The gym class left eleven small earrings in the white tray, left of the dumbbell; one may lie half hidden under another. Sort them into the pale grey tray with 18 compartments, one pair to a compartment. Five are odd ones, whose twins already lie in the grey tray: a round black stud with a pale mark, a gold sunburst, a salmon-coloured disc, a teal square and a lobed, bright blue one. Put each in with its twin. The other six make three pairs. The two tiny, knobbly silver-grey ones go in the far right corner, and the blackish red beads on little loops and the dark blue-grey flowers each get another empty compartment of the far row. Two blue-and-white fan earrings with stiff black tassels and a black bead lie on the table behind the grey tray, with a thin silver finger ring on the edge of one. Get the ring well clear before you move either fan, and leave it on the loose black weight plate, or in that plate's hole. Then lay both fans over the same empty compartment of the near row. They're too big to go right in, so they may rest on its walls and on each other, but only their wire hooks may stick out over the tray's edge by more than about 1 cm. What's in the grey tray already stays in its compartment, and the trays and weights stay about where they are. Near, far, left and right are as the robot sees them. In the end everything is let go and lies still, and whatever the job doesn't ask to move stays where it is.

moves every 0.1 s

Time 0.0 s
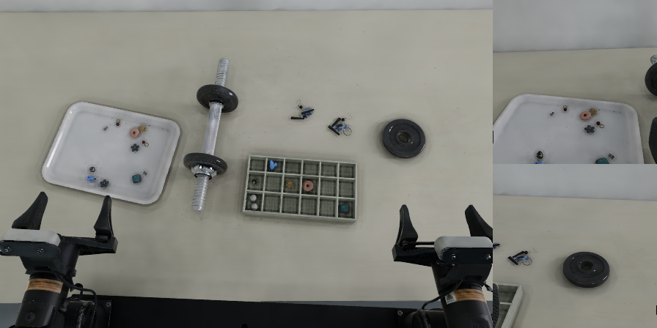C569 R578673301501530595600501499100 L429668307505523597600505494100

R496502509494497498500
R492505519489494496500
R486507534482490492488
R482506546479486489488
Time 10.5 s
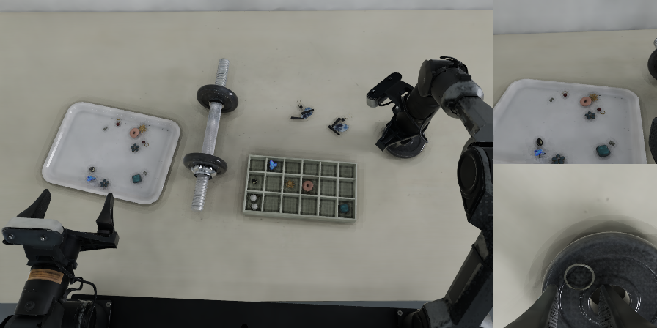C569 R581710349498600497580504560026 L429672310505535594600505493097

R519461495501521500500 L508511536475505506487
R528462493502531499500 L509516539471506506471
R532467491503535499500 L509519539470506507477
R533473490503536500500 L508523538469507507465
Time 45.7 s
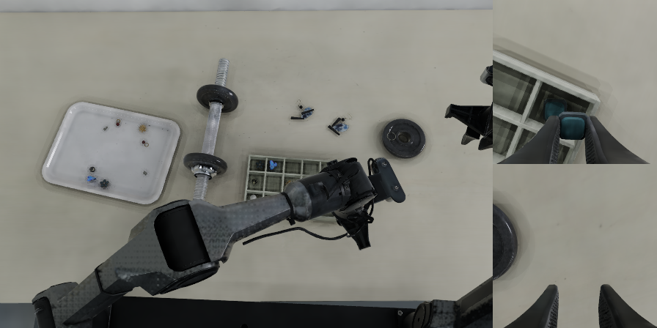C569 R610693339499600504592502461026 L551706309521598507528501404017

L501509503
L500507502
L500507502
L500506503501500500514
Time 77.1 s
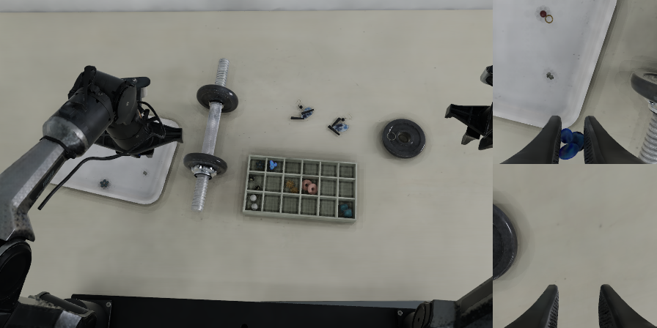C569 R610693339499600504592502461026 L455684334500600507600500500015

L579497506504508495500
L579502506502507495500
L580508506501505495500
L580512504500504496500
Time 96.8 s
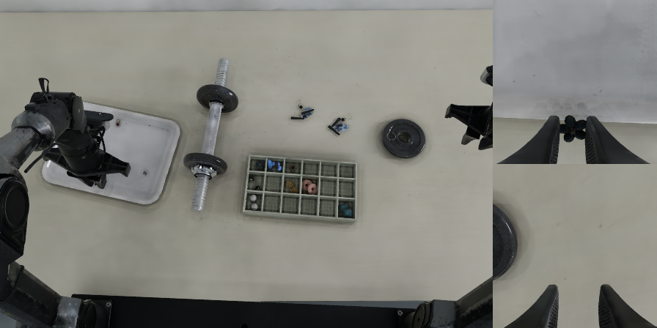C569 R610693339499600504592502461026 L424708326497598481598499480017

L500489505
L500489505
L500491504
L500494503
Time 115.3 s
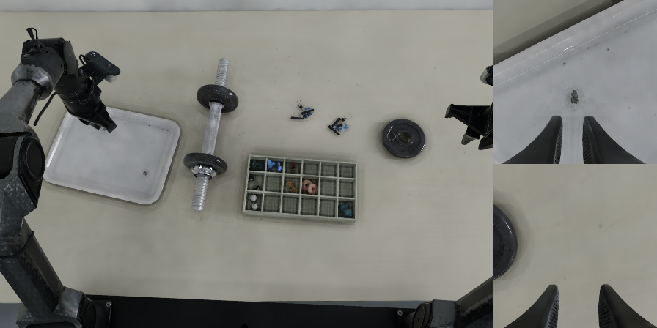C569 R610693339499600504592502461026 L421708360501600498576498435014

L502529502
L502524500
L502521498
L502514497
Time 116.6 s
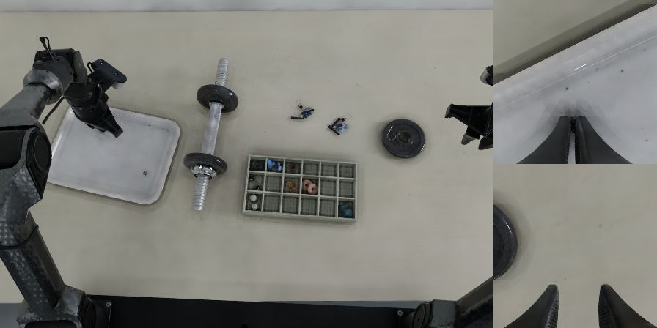C569 R610693339499600504592502461026 L421715361500600499575499434003

L500505496
L500506496
L500506496
L500506496
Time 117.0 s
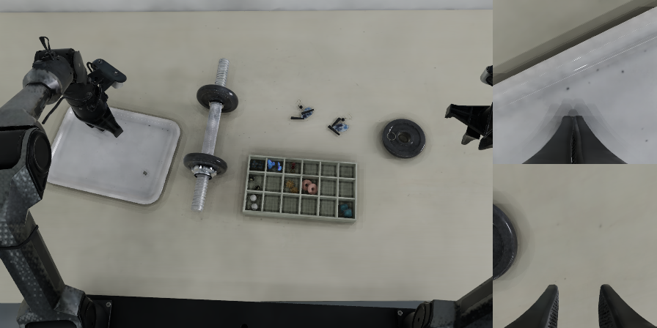C569 R610693339499600504592502461026 L421715361500600499576499435000

L500498496
L500490496
L500475496499500500500
L500459497
L499461499
L499467504504500500500
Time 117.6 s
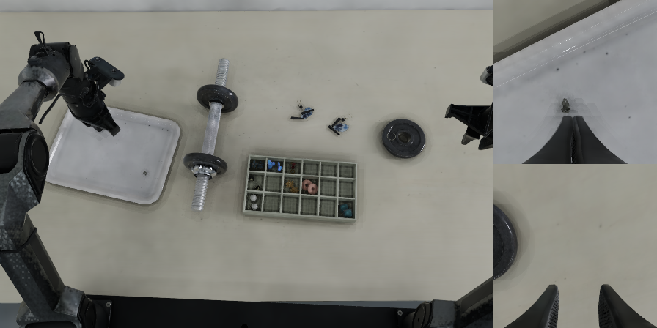C569 R610693339499600504592502461026 L421710359501600495576496435000

L499477506504500500500
L499482505504501500500
L499483505503500500500
L499483505503500500500
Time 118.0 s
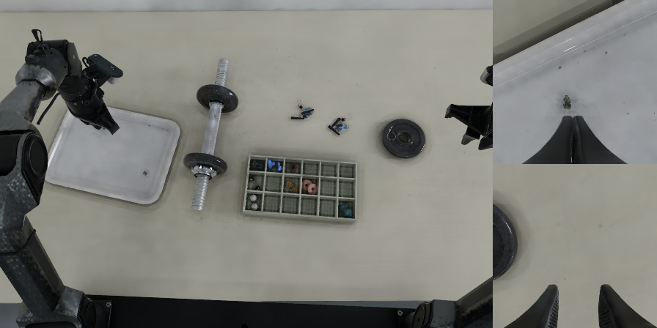C569 R610693339499600504592502461026 L421708359501600496576497435000

L499485504503500500500
L499490503
L500495502
hold
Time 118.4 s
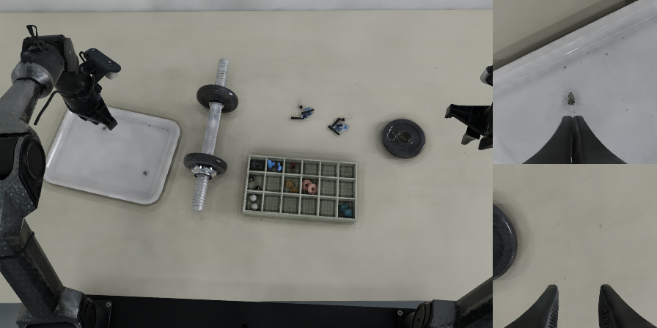C569 R610693339499600504592502461026 L421705360501600499576499435000

hold
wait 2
L499510500499500500516
L498518500499501500516
L499518500499501500510
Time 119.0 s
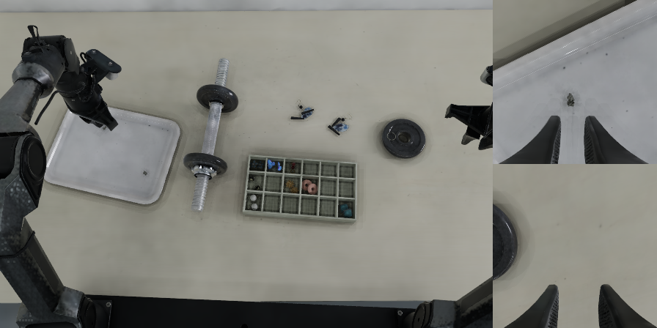C569 R610693339499600504592502461026 L421706360501600498576498435016

L499521499
L499521499
L499521499
L499520499
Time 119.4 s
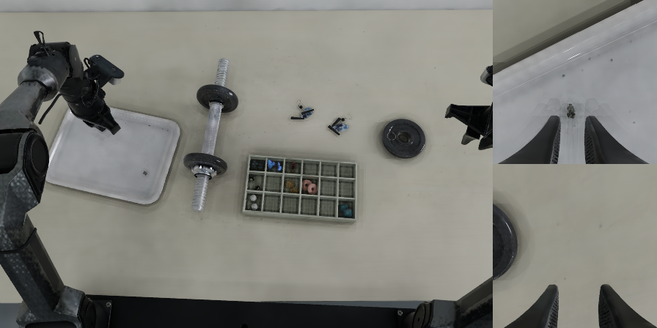C569 R610693339499600504592502461026 L421711360501600498575498434016

L499518499
L499517499
L499516498
L499516498
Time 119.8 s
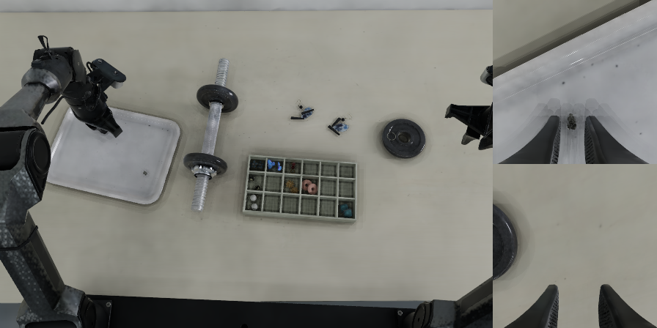C569 R610693339499600504592502461026 L421714360501600498575498434016

L499514498
L499511499
L499508498
L499507498
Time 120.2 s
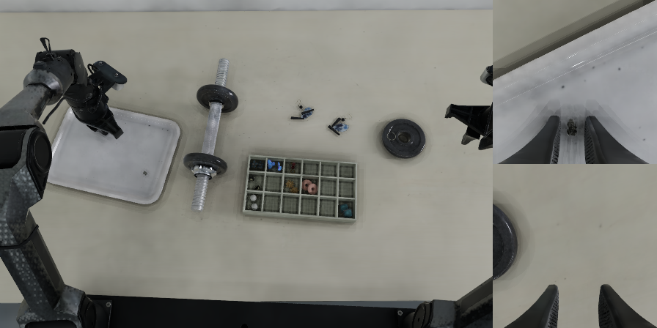C569 R610693339499600504592502461026 L421715360501600498575498434016

L499507498
L499507498
L500506499
L500505499
L500505499
L500505499
L500505499
L500504499
L500504499
L500505499
L500505499
L500504499
L500504499
L500504499
L500503499
L500501499
L500501499499500500495
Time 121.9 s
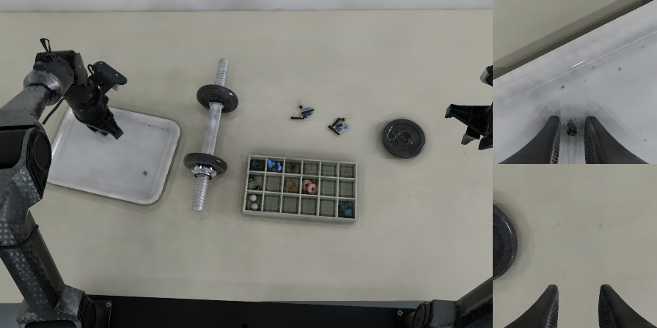C569 R610693339499600504592502461026 L421716360501600498575498434015

L500501499499500500495
L500501499499500500495
L499501499499500500495
L499501499499500500495
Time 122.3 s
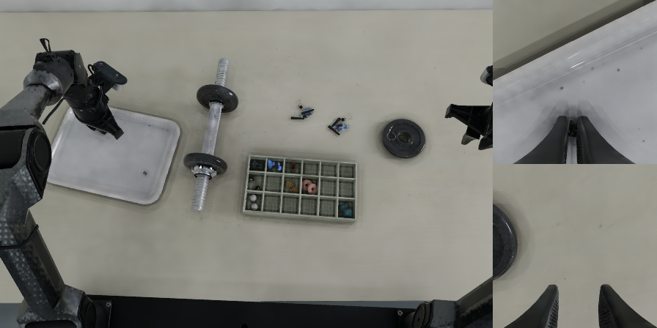C569 R610693339499600504592502461026 L421716360501600498575498434006

L499501499499500500495
L499501499
hold
hold
L499494499500500501506
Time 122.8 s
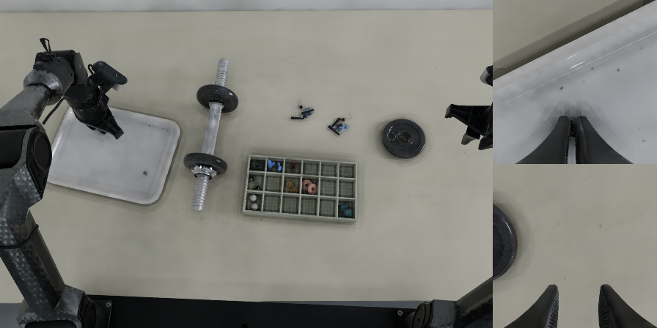C569 R610693339499600504592502461026 L421716360501600498575497434005

L499486499
L499470499
L500455500502500500500
L500458503503500500500
L501468505504500500500
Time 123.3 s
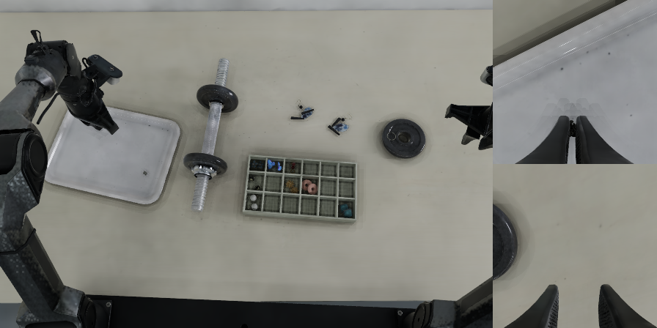C569 R610693339499600504592502461026 L421709360501600496576497435005

L501480504503500501500
L501485502503500501500
L501485503503500501500
L502485503503500500500
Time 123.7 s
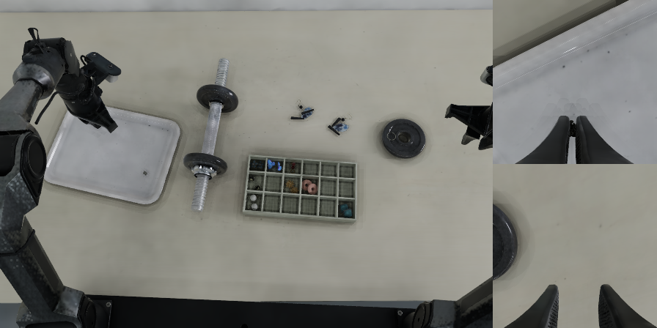C569 R610693339499600504592502461026 L421707360501600497576497435005

L501488503
L501492502
L500496501
hold
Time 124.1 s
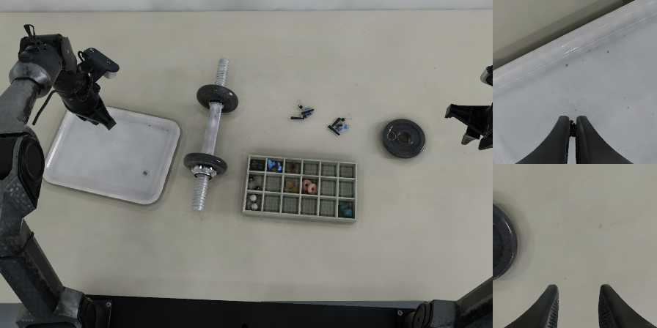C569 R610693339499600504592502461026 L421704360501600499576498435005

hold
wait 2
L508494499501500500500
L516487497
L536480493502501500500
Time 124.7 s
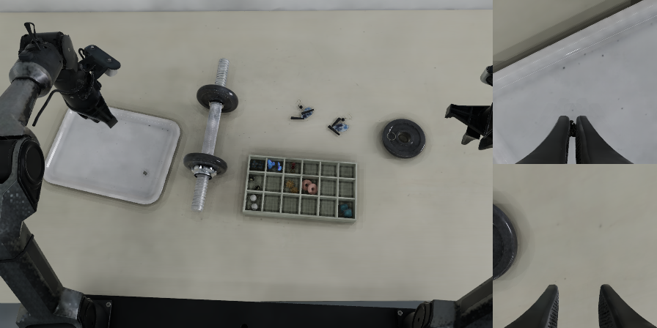C569 R610693339499600504592502461026 L423701360501600501576500435005

L552477488502501500500
L567479484503500499500
L574482482503499498500
L578487482504496497500
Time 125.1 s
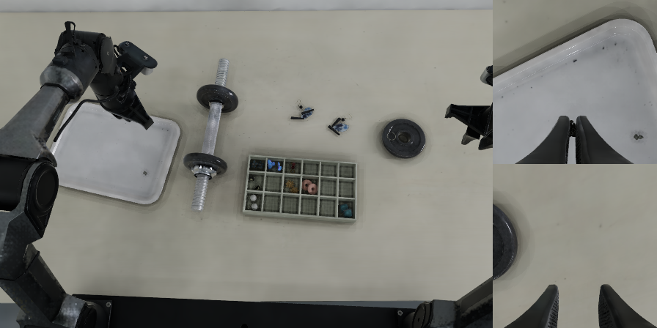C569 R610693339499600504592502461026 L445693356502600505575502434005

L578490482504494496500
L578493483504491495500
L579495484505490494500
L580497485505488493500
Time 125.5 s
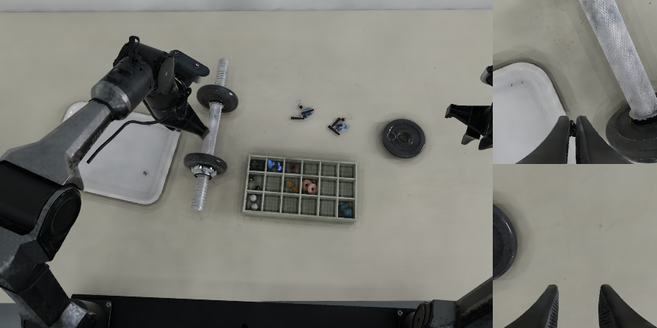C569 R610693339499600504592502461026 L471690349505600508580500441005

L581497487505486491500
L582498489505485490500
L582502489503484489500
L583505488502484489500
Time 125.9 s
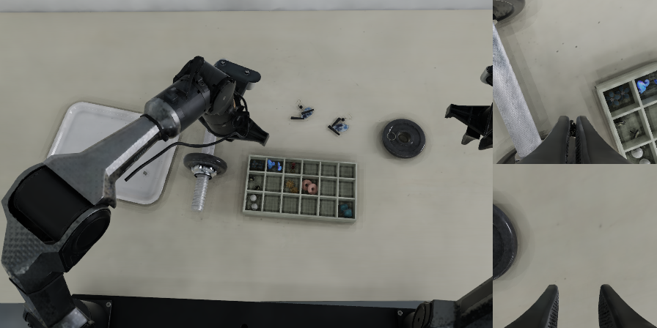C569 R610693339499600504592502461026 L497689344513598514589495454005

L582507487501484489500
L582510487500484489500
L582512487499484488500
L582515487498485489500
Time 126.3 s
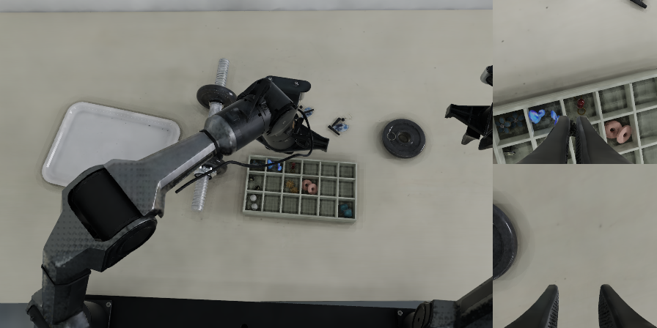C569 R610693339499600504592502461026 L523691339521596516594484470005

L581518486498486489500
L575524486497489491500
L568530485496491493500
L548533489497493495500
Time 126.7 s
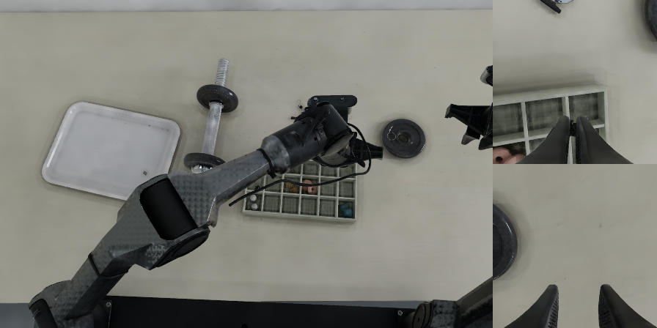C569 R610693339499600504592502461026 L547699335529594517595474482005

L531535492497494497500
L516529496498496498500
L509523501500497498500
L507516502501499497500
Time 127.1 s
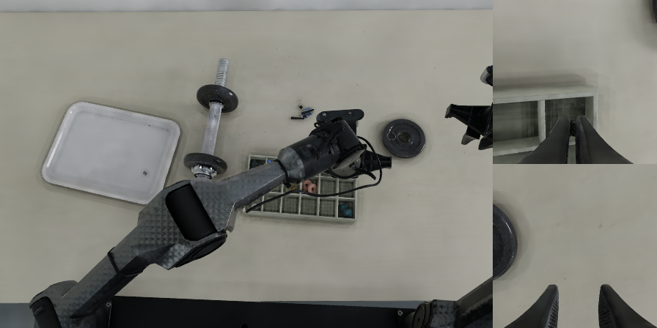C569 R610693339499600504592502461026 L552707333529594516595473487005

L505514501
L504512500
L503509499
L502506499
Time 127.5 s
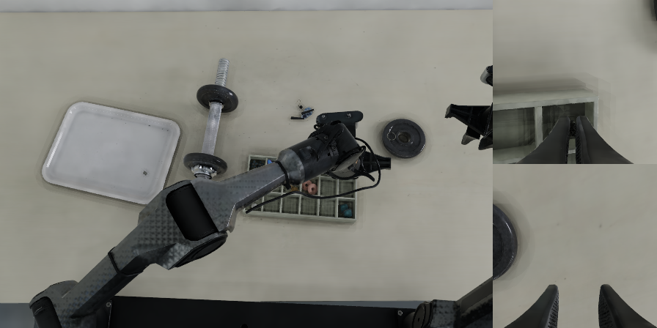C569 R610693339499600504592502461026 L552709334530594517595472487005

L502506499
L502506499500500500514
L503504499500500500506
L503504499
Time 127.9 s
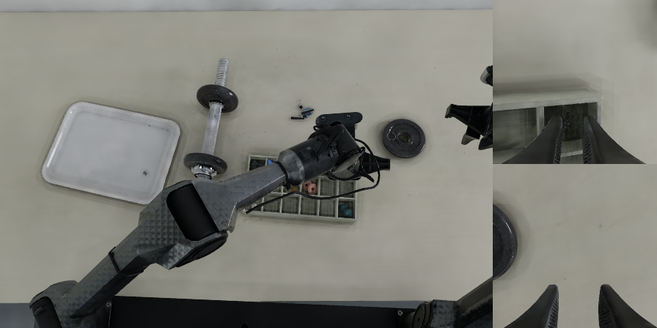C569 R610693339499600504592502461026 L552710333530594517595472487012

L503502500
L502500500
L501498501
L501499501
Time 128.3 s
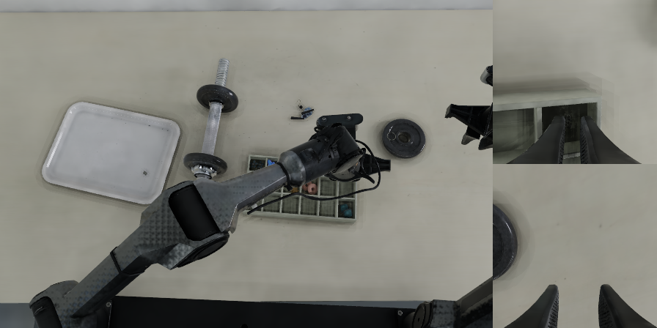C569 R610693339499600504592502461026 L553711333530594517595472487011

hold
hold
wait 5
L499491499
L499482500
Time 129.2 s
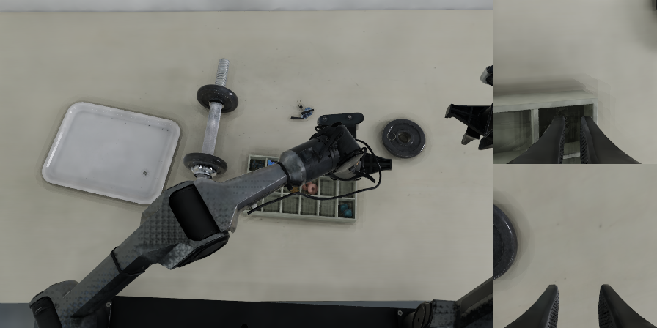C569 R610693339499600504592502461026 L553710333530594517595472487011

L497466499501499499500
L495453499501499498500
L485439499502497496500
L475430500502496495500
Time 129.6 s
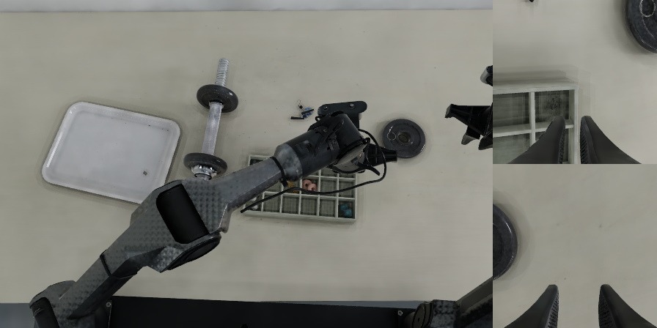C569 R610693339499600504592502461026 L552695333533593519594469488011

L457435500501492496500
L444443501499490499500
L431458502497488501500
L425468502496487503500
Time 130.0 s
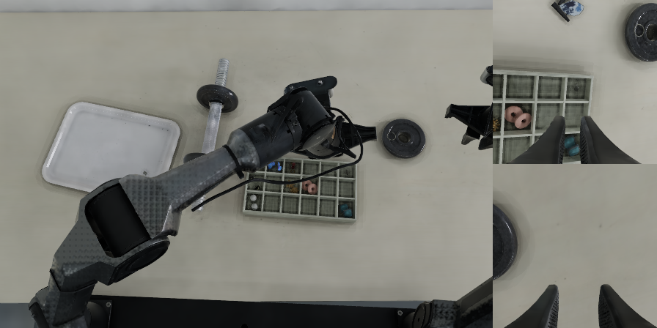C569 R610693339499600504592502461026 L535676333533592522594466498011

L420481500494485504505
L418489499493483505505
L417498498492482505500
L417504497491481506500
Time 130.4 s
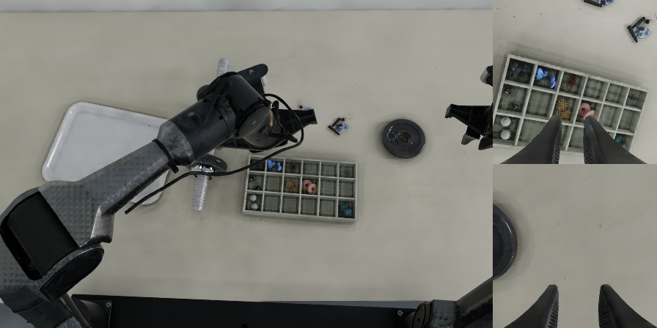C569 R610693339499600504592502461026 L512672334526594522595471514015

L418512496490480506500
L420517496490479507500
L422525495488478507500
L424529494487477507500
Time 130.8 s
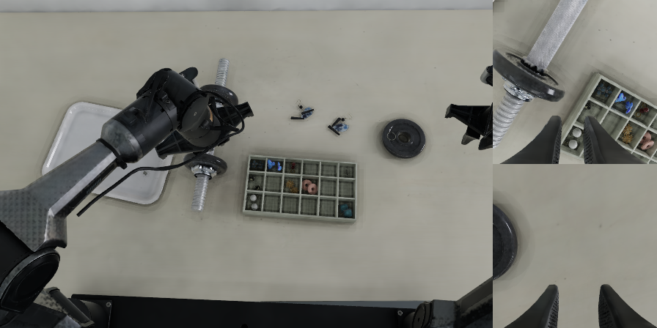C569 R610693339499600504592502461026 L482677335512598517589482541015

L426536494485476507500
L429540493485476507500
L436543492487477505500
L443546492489478503500
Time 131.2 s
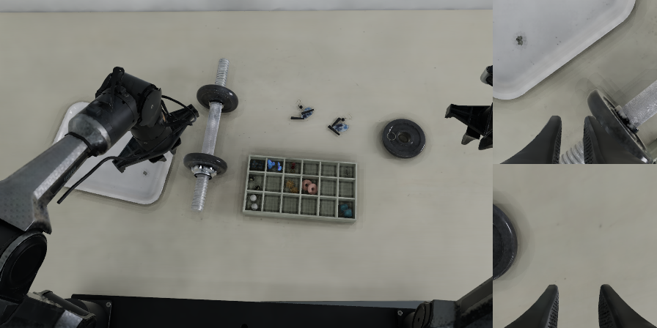C569 R610693339499600504592502461026 L458690333502600505576496565015

L455544495493482501500
L464540497495485500500
L476531497497489500500
L483524497498492500500
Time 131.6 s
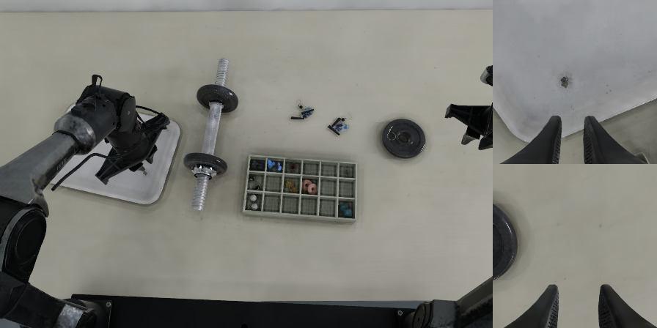C569 R610693339499600504592502461026 L446701333500600501565500576015

L491515496498495499500
L496509496498497499500
L498505496
L499504495
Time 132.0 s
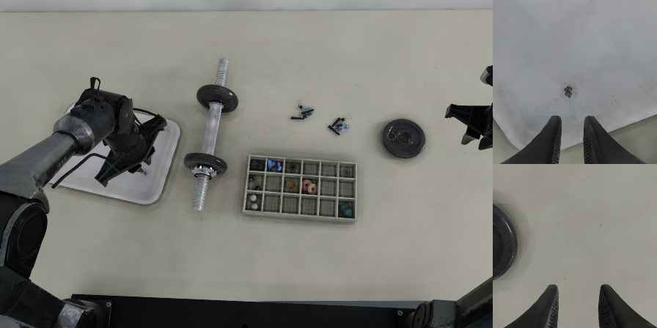C569 R610693339499600504592502461026 L445703333500600501563500578015

L499504495
L499504495
L499504496
L499502498
hold
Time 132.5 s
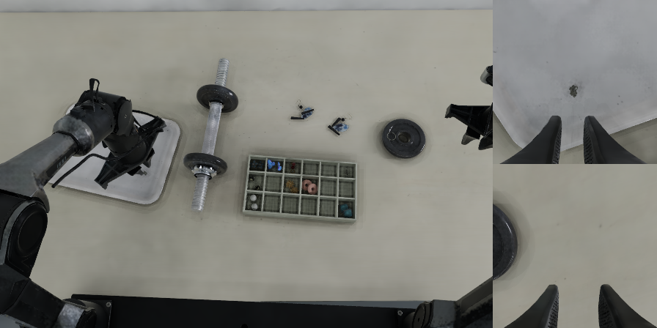C569 R610693339499600504592502461026 L444704332501600499562500578015

hold
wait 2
L499510502
L497520504
L497527503
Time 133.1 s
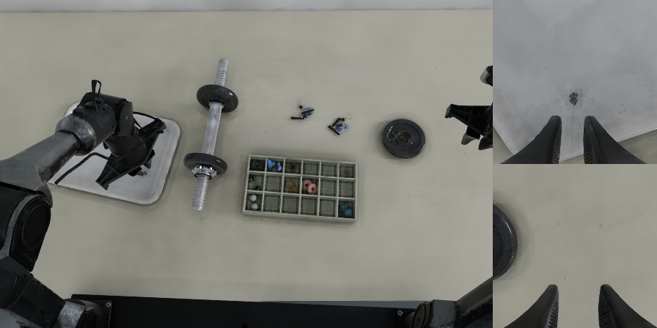C569 R610693339499600504592502461026 L444708332501600498562501579015

L498528502
L500523502
L501519502
L501511502
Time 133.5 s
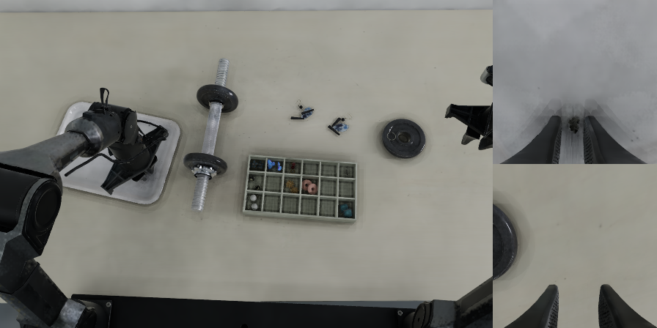C569 R610693339499600504592502461026 L444715333501600498562501579015

L500507501
L500504501
L500504500
L500504500
L500503500
L500503500500500501495
L500504500500500500495
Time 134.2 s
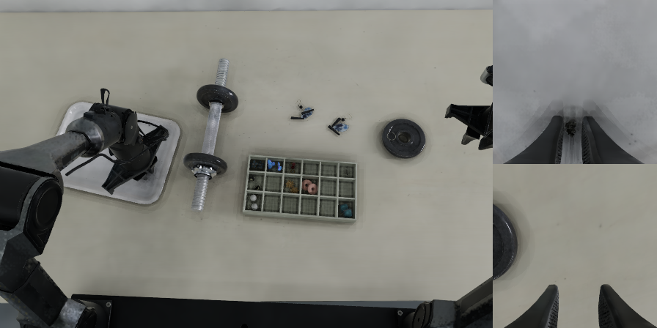C569 R610693339499600504592502461026 L444716333501600499562500579013

L500503499500500501495
L500503498499500501495
L499503497499500501495
L498503497498500501495
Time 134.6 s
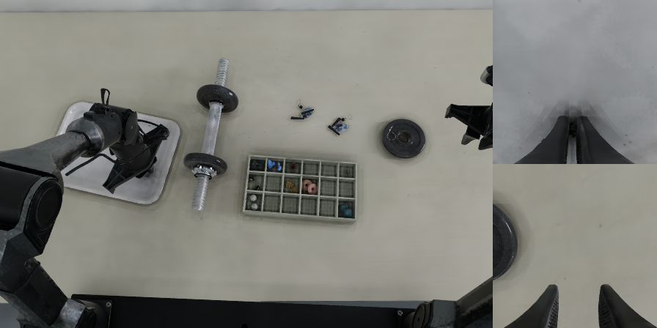C569 R610693339499600504592502461026 L444716334501600501562499579006

L498503497
L499503497
L499495497499500501506
L499487497
L499472498
L499456498
L501459503
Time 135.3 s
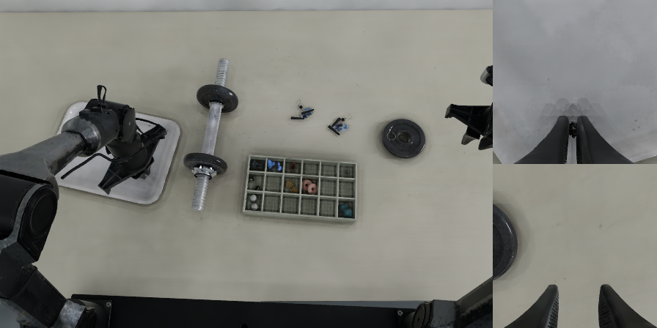C569 R610693339499600504592502461026 L443710332500600497562503579006

L501471506
L501484505
L501487506
L502487506503500499500
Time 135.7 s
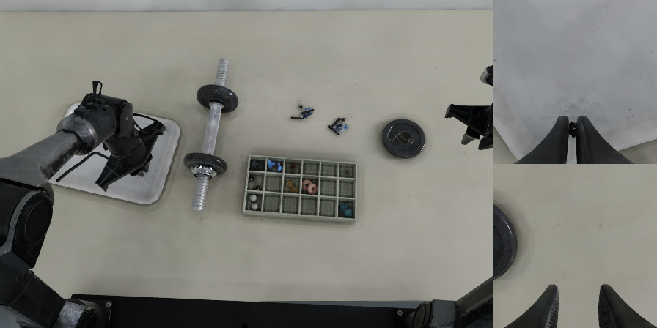C569 R610693339499600504592502461026 L443708332500600497562503579006

L502487506503500499500
L501490505
L501494503
L501497501
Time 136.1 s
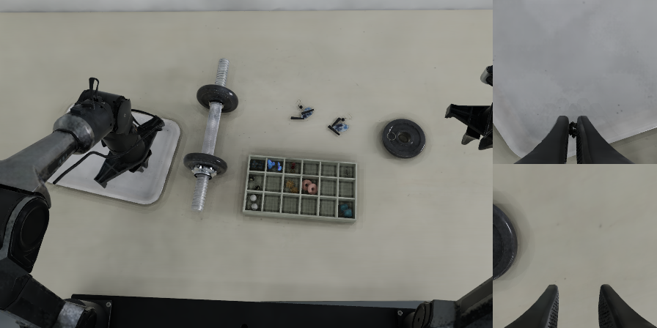C569 R610693339499600504592502461026 L444705333500600499562501579006

hold
hold
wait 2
L505491501501504500500
L510481501501507500500
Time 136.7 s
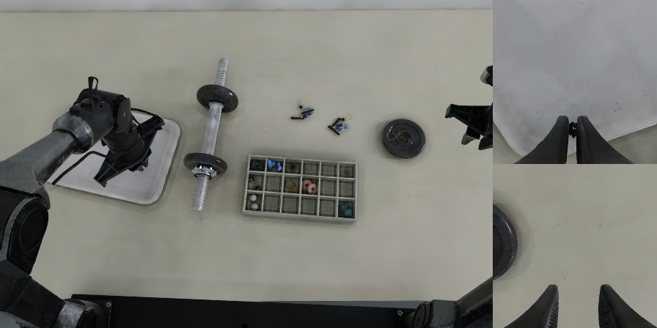C569 R610693339499600504592502461026 L444704333500600499562500579006

L526467500502515499500
L539458499503523499500
L553458499505531499500
L561461498506535498500
